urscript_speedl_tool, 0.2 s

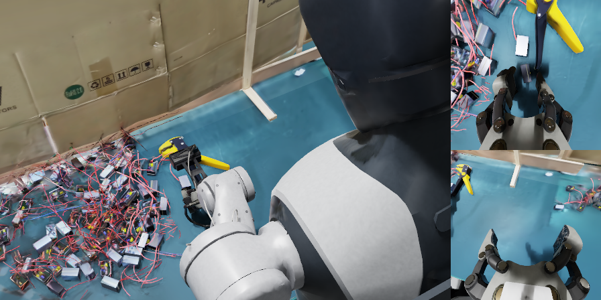R 358 1001 922, -56 60 58, 72 1 69, 121. L -65 1141 768, -27 82 51, 88 0 48, 38. Camera 1171, 0 78 62, 100 0 0

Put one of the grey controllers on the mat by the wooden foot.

speedl(in_tool([0.000, 0.000, 0.000, 0.00, 0.00, 0.00]), a=5) # right
rq_move(0) # right
speedl(in_tool([-0.019, 0.002, 0.028, 0.00, 0.00, 0.00]), a=5) # left
rq_move(187) # left
